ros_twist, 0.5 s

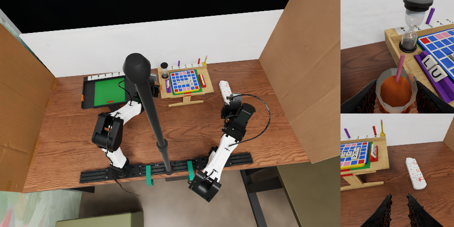R 245 -341 250, 91 -11 -41, -11 -99 1, 19. L 462 36 190, 83 -33 -45, -37 -93 0, 43. Camera -194 -10 1011, 48 -3 -88, -10 -99 -2

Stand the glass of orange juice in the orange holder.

right_twist: {linear: {x: 0.000, y: 0.000, z: 0.000}, angular: {x: 0.00, y: 0.00, z: 0.00}}
right_gripper: {position: 0.019}
left_twist: {linear: {x: 0.002, y: -0.001, z: -0.015}, angular: {x: 0.02, y: 0.03, z: 0.00}}
left_gripper: {position: 0.064}
